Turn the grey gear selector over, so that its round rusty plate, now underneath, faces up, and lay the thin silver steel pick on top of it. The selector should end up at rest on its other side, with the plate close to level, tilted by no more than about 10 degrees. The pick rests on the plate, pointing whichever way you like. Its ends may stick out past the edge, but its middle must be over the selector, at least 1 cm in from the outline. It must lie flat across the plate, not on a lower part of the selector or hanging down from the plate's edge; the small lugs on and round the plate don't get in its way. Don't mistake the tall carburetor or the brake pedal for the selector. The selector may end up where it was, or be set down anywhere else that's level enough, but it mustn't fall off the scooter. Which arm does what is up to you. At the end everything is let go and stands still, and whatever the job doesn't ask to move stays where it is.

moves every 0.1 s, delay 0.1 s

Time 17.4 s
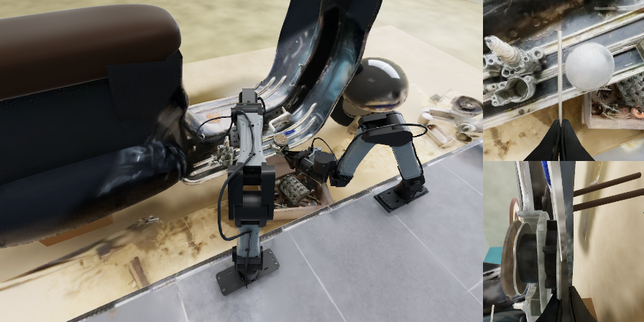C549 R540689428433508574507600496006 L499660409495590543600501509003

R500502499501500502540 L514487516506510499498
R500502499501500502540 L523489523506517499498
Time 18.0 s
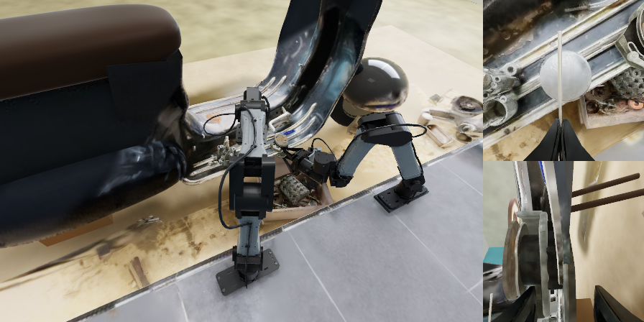C549 R540690428433508574507600496045 L508663416505591541599500487003

R504500493500500501500 L538489530506530498498
R510500488499500500500 L539490528506530498498
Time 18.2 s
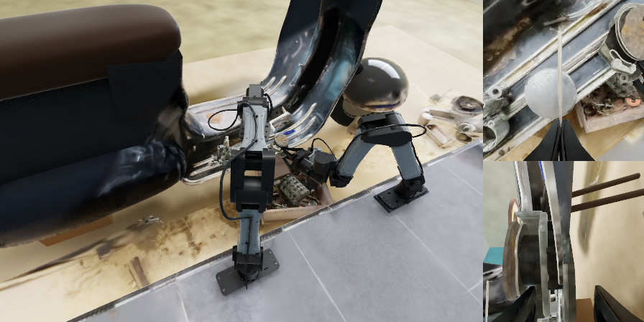C549 R540690428433508574507600496045 L512663420511591540597500474003

R515499483498499498500 L538492526505530498498
R521499482497499496500 L536496521503530498498
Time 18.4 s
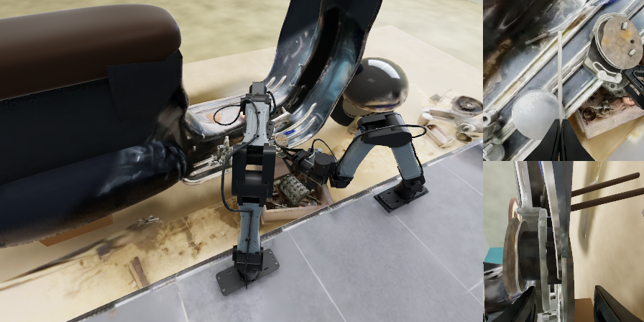C549 R541691425433509573508600495045 L517664425516590540592500461003

R525491486498498492500 L535499517501530499498
R527485490499497488500 L534502513500530499498
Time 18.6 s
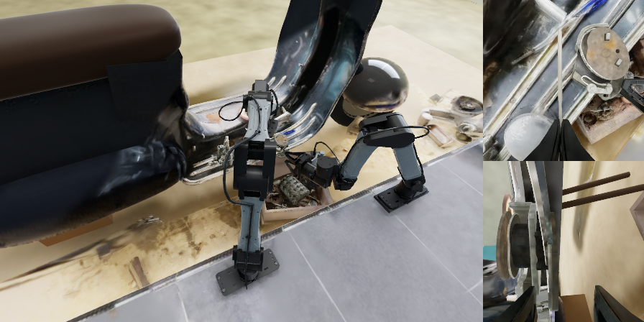C549 R544691422432512572511599494045 L521665428521590537587500450003

R521488494499498490500 L526499506500523499498
R521495494500497487500 L524500502500521499498
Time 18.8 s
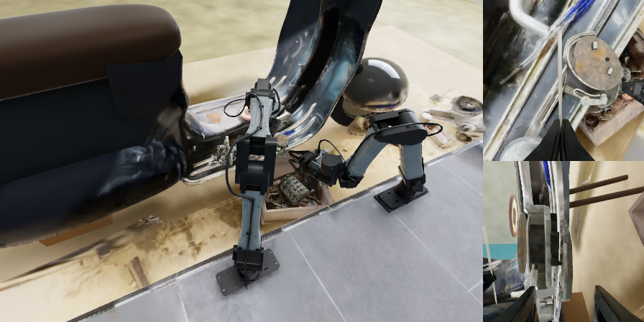C549 R546687422432513572513599494045 L524667430524591534581500442003

R521503493500496483500 L521499501500520499498
R523505492500495482500 L522499504500520499498
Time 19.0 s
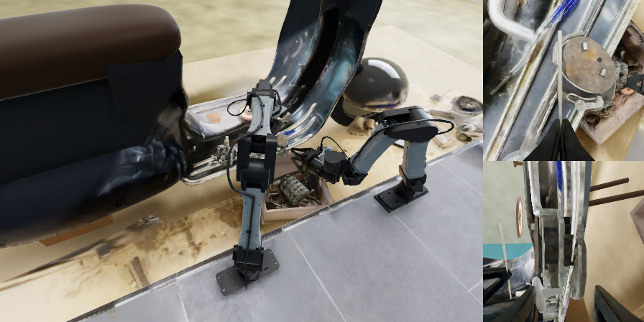C549 R548686422433516572517598494045 L526669431526591531576500435003

R517502493500495486500 L519498502500515499498
R511505493500495490500 L517498500500513498498
